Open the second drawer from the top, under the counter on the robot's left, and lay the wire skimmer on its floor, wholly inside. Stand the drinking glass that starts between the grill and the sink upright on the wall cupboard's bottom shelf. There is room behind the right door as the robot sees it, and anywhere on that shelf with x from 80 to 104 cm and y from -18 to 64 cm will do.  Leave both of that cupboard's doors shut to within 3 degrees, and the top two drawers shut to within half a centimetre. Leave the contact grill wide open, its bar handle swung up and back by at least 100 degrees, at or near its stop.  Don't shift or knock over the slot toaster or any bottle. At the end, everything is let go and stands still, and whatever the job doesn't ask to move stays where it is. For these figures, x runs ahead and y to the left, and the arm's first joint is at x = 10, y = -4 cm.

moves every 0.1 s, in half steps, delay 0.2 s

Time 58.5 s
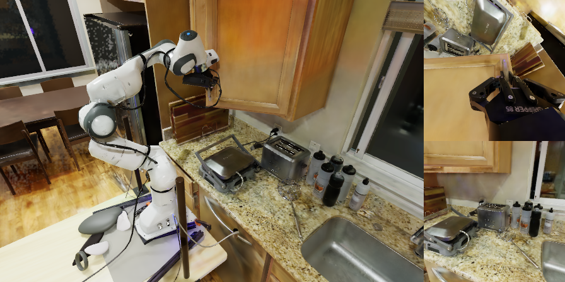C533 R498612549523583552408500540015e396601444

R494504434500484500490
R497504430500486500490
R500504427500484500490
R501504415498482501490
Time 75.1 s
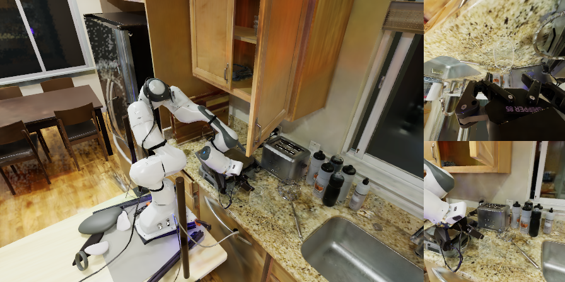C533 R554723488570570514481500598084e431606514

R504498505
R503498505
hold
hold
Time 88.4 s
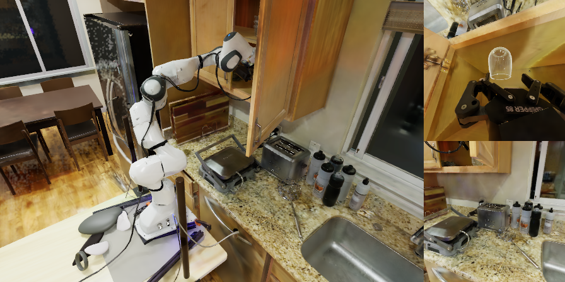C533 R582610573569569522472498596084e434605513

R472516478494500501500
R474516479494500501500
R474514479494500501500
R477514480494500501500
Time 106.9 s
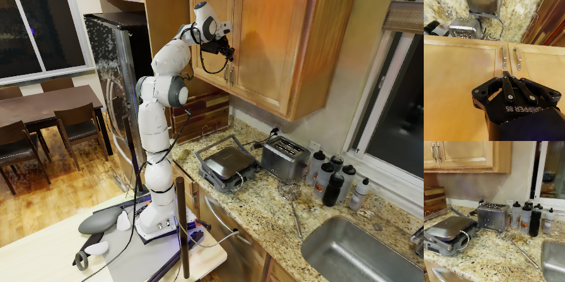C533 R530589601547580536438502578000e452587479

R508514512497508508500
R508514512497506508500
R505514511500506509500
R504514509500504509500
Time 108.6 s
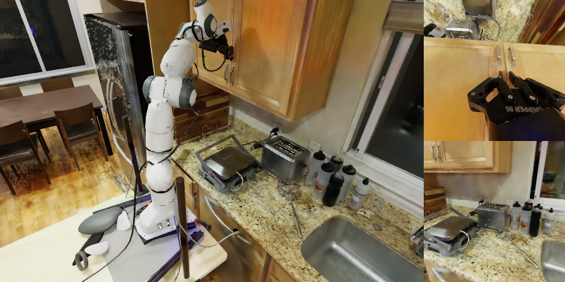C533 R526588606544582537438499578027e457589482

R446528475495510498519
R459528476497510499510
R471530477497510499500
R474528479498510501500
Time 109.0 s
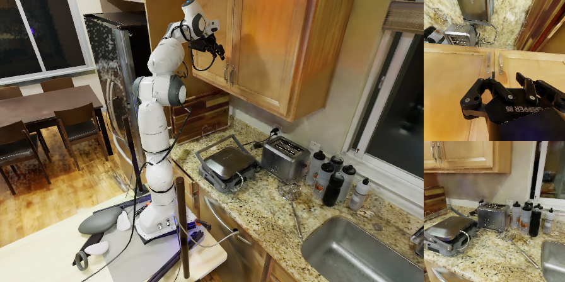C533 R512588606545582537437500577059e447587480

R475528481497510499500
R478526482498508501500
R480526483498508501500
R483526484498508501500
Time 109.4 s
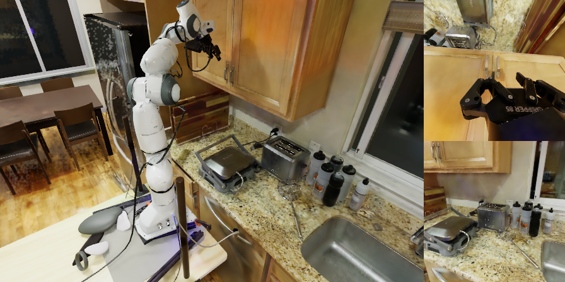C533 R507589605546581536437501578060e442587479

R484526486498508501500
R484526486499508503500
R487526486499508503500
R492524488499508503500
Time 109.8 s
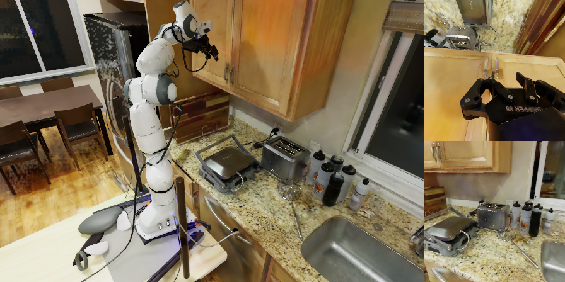C533 R504589605546581536438501578060e439587478

R496524488499508503500
R499526489499508503500
R500526491500508504500
R500526491500508504500
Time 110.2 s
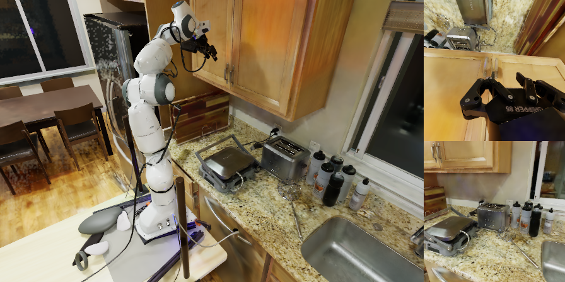C533 R503589604547581535438502578060e438587478

R500520491499506503500
R501512493
R500506496
R501500497
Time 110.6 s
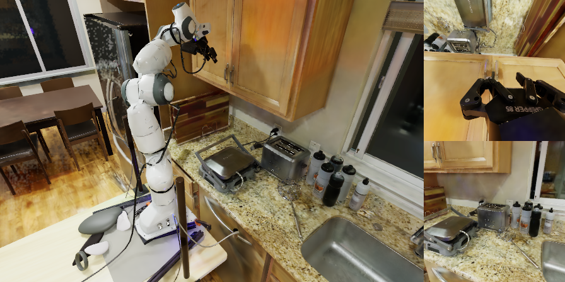C533 R503592604546582534439501580060e436587477

hold
hold
hold
hold
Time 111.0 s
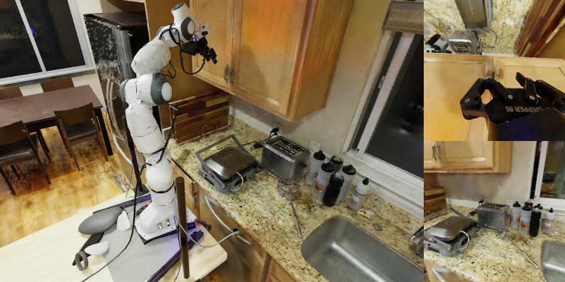C533 R503592603547582533441501580060e435587477

hold
R500512504e509500500
R503544514494496505500e521498503
R503598525486494507500e541498507
R497662544478488511500e567500514
R482732562468482511500e591506527
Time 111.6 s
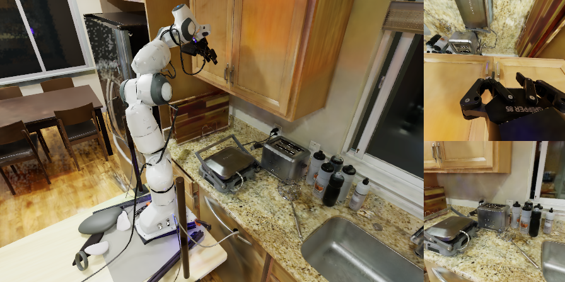C533 R503595603546583532441502580060e436587477

R449800577459474511500e606514548
R452738566469478509500e586516547
R417774563462472505500e582526567
R376810547456462502500e574538586
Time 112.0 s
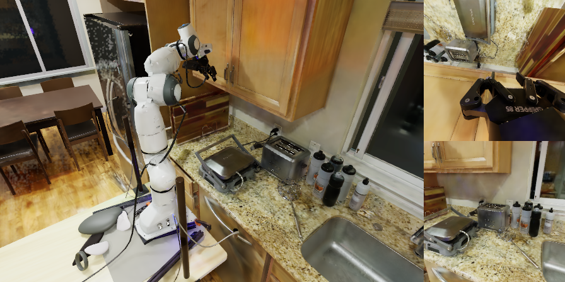C533 R500626609539589522434511575060e444587479

R392742535465468497500e554534574
R351790518460458495500e546546593
R398694510473470495500e528536571
R358746483464458491500e520550590
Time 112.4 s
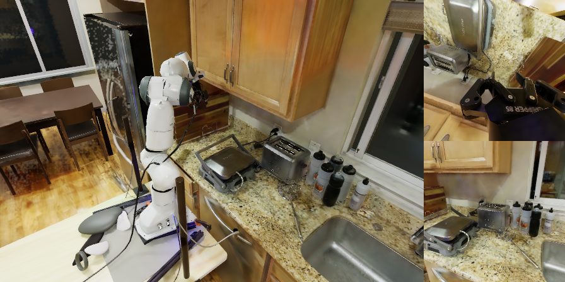C533 R483672614534594508422523558060e455592490

R397674486476468492500e511538568
R353732454468456489500e499554589
R392668466478466491500e496542569
R359710431470456488500e484556586
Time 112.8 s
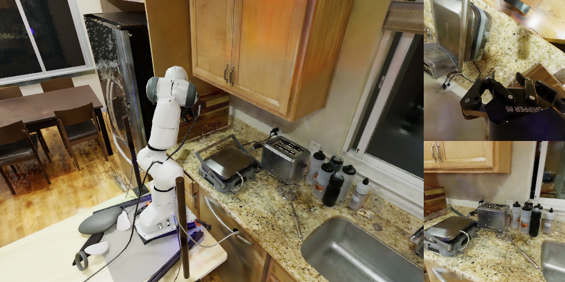C533 R464703610534594499414532539060e457597500

R344728401467448487500e473566594
R378678420475458490500e474554575
R380672405475456490500e466556572
R406642413480460492500e466550561
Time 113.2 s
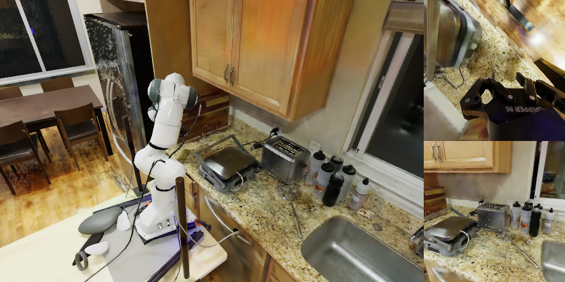C533 R446729599538592492409539518060e456603509

R430610430487466491500e469540546
R457570459492478493500e476528532
R480536486499486494500
R494514505502490495500
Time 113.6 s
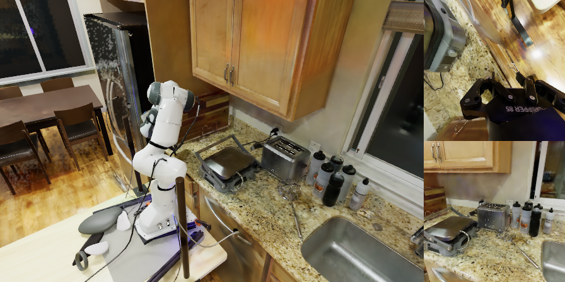C533 R431751583541590488409541496060e453609517

R496508511504492494500
R495506509502492495500
R493506508502492495500
R492506506502492495500
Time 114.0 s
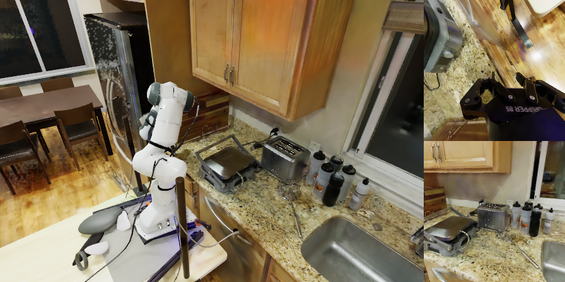C533 R431752583541590488409541496060e452610518

R494506505503496496500
R495506503
R499504503
R501504502
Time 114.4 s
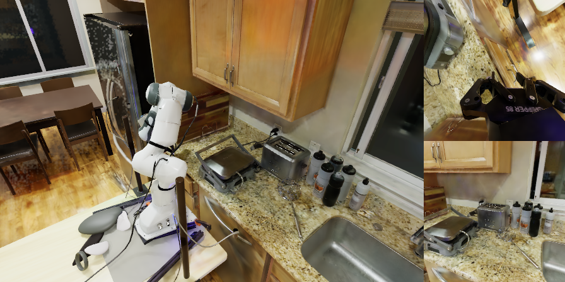C533 R430752583544589491410543493060e451610519

R501504502
hold
hold
hold
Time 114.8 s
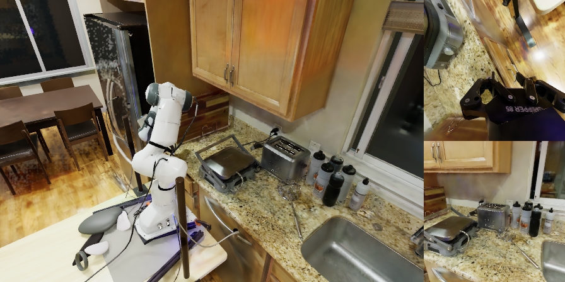C533 R430753583544589491410544493060e451611519

hold
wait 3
R483522511502490499500
R467544519505482497500
R453560523507478496500
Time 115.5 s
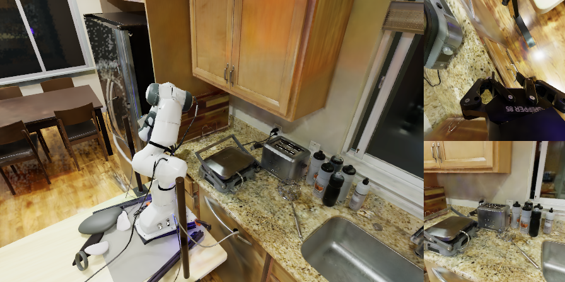C533 R430753584544589491410543493060e451611520

R444574527506476495500
R444578532506474495500
R448574535506474495500
R455578540508474494500
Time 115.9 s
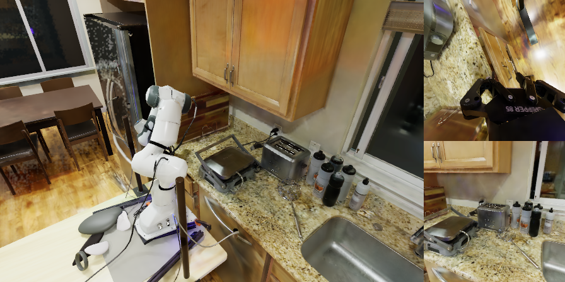C533 R423762587546589501413546483060e448618525

R459580544508474494500
R464578544508476494500
R467580545506474495500
R470584548505474493500
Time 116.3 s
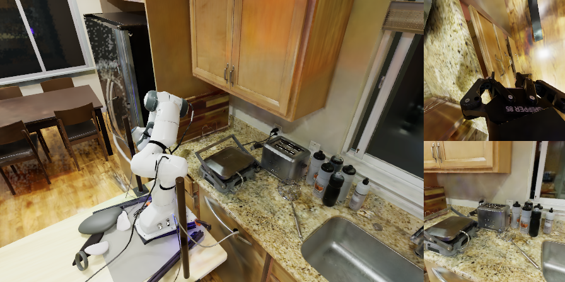C533 R417772592547587510416548474060e444626530

R475580548505476493500
R478584551505476493500
R481584552506476495500
R483580551505476496500
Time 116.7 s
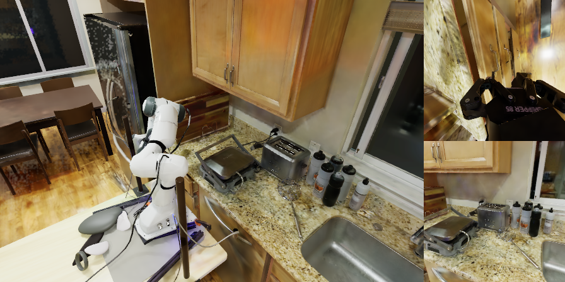C533 R413784597548586519422552465060e439636535

R488558539503482496500
R489548537503484496500
R490538534503484496500
R490534534502484495500
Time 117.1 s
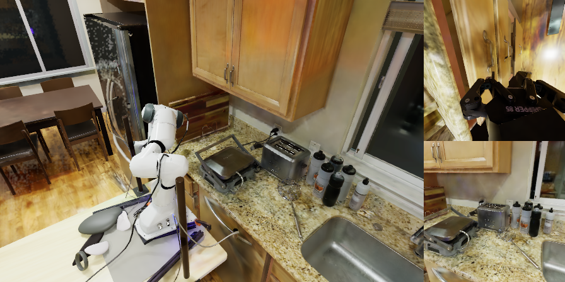C533 R412795602547584525426554459060e436646539

R490530529502486495500
R491526527500486496500
R491522522500488496500
R494520521498488496500
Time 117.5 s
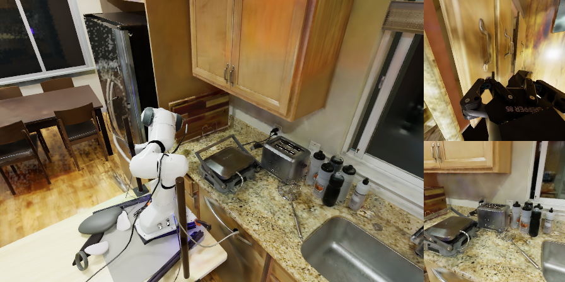C533 R411800605547583529429556456060e434652540

R494518521498490496500
R494516521499490498500
R495514518501490497500
R496508515499490498500
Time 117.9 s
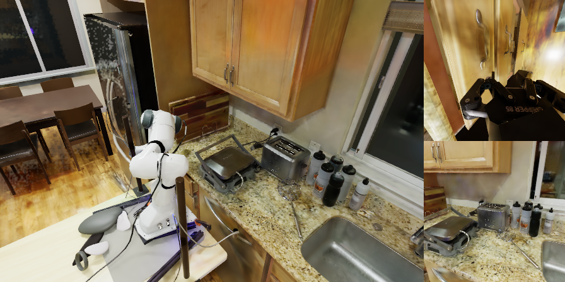C533 R410803607547583531431556454060e433655540

R496504511499492498500
R496500511499494498500
R498498510498494496500
R498498510498494496500
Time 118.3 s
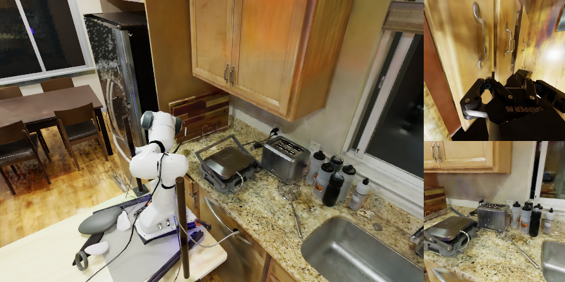C533 R410805608546583532432556453060e433657540

R497498508498494496500
R498498505
hold
hold
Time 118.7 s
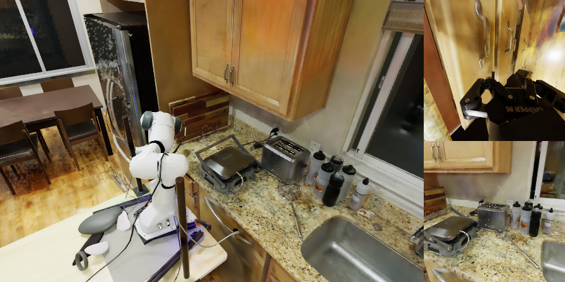C533 R410805609546582533434557452060e432657540

hold
hold
hold
hold
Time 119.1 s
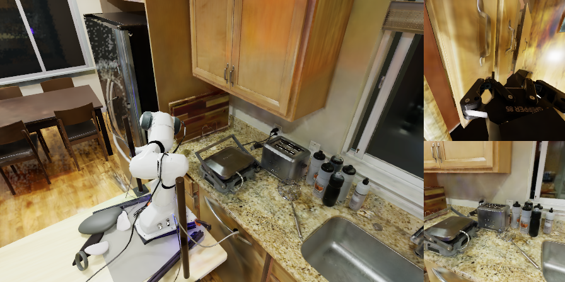C533 R409805609547582534435557451060e432657540

R509500505
R520500513
R530500521
R537500526
R545502529
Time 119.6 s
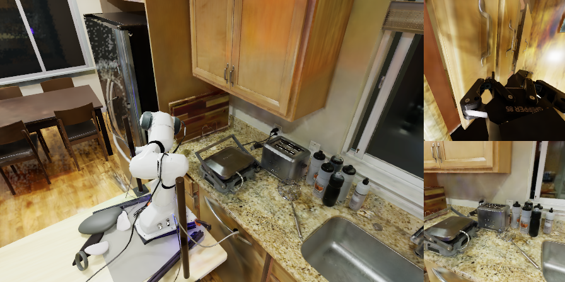C533 R411805610547582534435558451060e432657540

R552502533
R559502538
R562502541
R561502537
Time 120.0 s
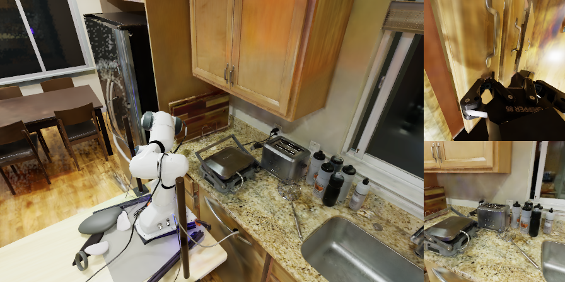C533 R415804614546582533435557450060e434657540

R547502528
R540502523
R533502517
R533502517
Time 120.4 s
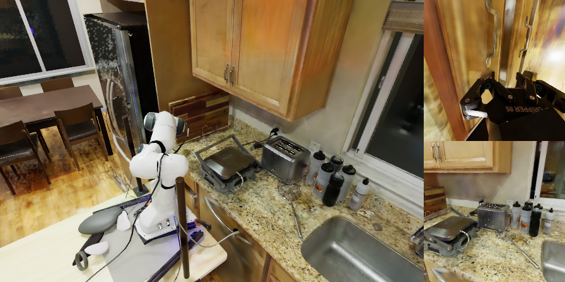C533 R421804618546582533434557450060e437658541

R537502522
R543500524
R549500527
R550500529
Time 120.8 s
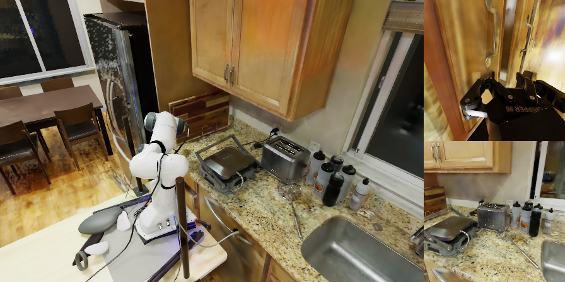C533 R421805618545583533434556450059e437659541

R551498526
R551498526
R551496526503504496500
R551496526503504496500
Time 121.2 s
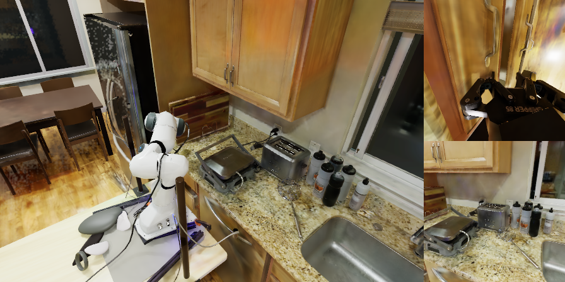C533 R421805619544583533434555449059e437659541

R551496526503504496500
R553496525503504496500
R553496525502504495500
R553496525502504495500
R533500513502504495500
R514506497502504495500
R508526494502504495500
R503546492502504495500
R501560493503504496500
R501564497505502496500
R504558503505502496500
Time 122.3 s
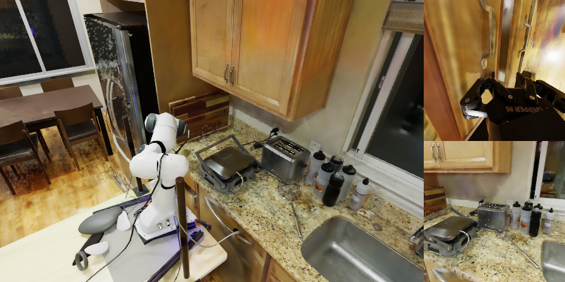C533 R421808617544584532433555449059e437662541

R504540509506502495500
R504530512507502496500
R504524513507502496500
R505522511507502496500
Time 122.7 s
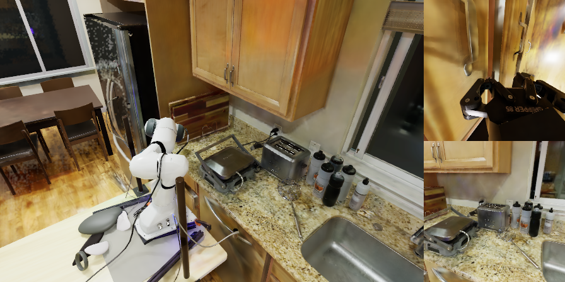C533 R420817616545584531433554449059e436669541

R504522509507500496500
R504522509507500496500
R504520507505500497500
R504520507505502497500
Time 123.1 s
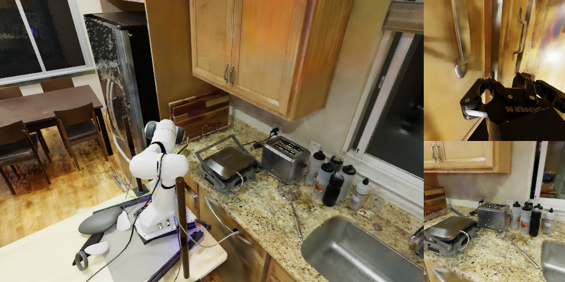C533 R421820616545584531433555449059e435672541

R504516507505502497500
R504510507505500497500
R504506507505500497500
R503502505
